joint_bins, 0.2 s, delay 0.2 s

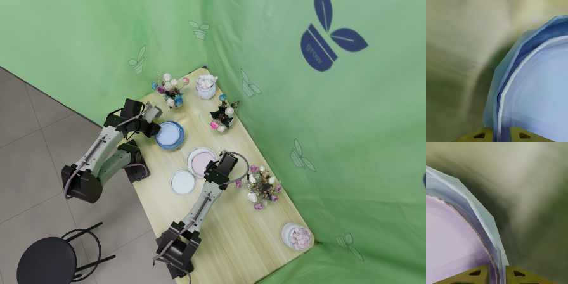R joints 31 108 74 -43 -14 2, 316 7 56, 7 32 -94, 52 -82 -24, 8. L joints 43 48 27 -49 22 11, 167 306 68, 49 -4 -87, 40 -88 26, 7. Camera 251 -92 1035, 11 21 -97, 88 -47 0

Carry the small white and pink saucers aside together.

119 110 107 133 129 132 0 128 128 128 128 128 128 0
